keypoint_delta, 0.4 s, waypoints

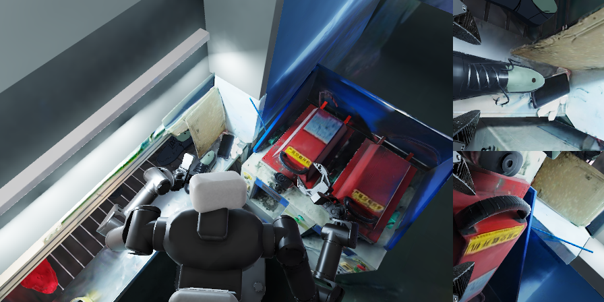R 370 1126 492, -37 24 90, 60 -67 43, 92. L -160 1305 566, 31 76 57, 88 0 -48, 92. Camera 1351, 0 89 46, 100 0 0

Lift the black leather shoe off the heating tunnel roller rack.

R489507526499499499499500499 L510547513501500499501501500
